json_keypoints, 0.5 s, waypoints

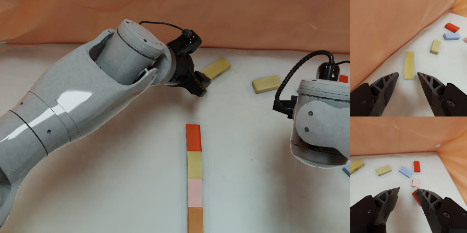R 474 -241 107, 52 -26 -81, -25 -96 15, 42. L 595 -25 40, 43 -48 -77, -75 -67 0, 43. Camera 94 0 793, 46 2 -89, 5 -100 0
{"right": {"points": [411.1, -209.7, 204.7, 481.6, -211.3, 102.8, 466.1, -271.0, 112.1]}, "left": {"points": [543.9, 32.4, 132.0, 571.4, -45.8, 39.6, 618.4, -3.9, 39.7]}}

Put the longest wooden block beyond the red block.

{"right": {"points": [411.1, -209.8, 204.6, 481.8, -210.7, 102.6, 465.9, -271.9, 112.1]}, "left": {"points": [561.0, 11.1, 106.4, 588.1, -67.8, 14.3, 636.3, -25.3, 14.5]}}
